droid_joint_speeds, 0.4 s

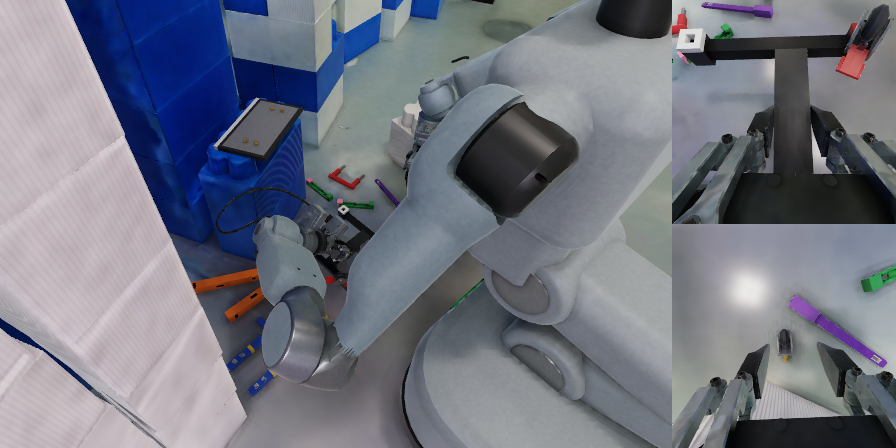R joints -8 43 -65 75 -5 -5 -52, 416 -265 85, -4 13 -99, 93 37 1, 50. L joints 49 -53 11 -76 1 -1 57, 365 67 104, 0 -71 -71, -100 0 0, 34. Camera -143 566 1000, 50 -44 -75, -66 -75 0

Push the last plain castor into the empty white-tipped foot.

[-0.07, 0.00, 0.07, -0.03, -0.11, 0.02, -0.01, 0.50, 0.00, 0.00, 0.00, 0.00, 0.00, 0.00, 0.00, 1.00]
